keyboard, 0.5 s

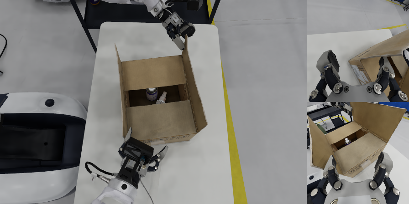R -13 585 98, 39 29 88, 89 14 -44, 107. L 128 608 446, 67 48 -57, -38 -44 -81, 107. Camera 813, 0 94 33, 100 0 0

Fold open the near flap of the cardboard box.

R> a60 f17 w5 k6 q10 l6 L> d37 f8 w4 i2 q5 j4
